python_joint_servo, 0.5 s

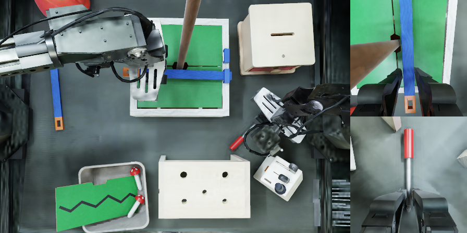R joints -16 -11 63 34 31 -89, 2 -240 15, -23 25 -94, 71 71 2, 7. L joints 16 16 -6 -2 73 -162, 113 24 143, -1 -8 -100, -100 4 1, 20. Camera -2 3 701, 3 -3 -100, 0 -100 3
right.servo_j([-0.285, -0.198, 1.094, 0.600, 0.535, -1.550])
right.gripper.move(0.007)
left.servo_j([0.272, 0.287, -0.096, -0.039, 1.281, -2.836])
left.gripper.move(0.020)

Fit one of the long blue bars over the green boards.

right.gripper.move(0.000)
left.servo_j([0.276, 0.281, -0.082, -0.038, 1.251, -2.847])
left.gripper.move(0.000)
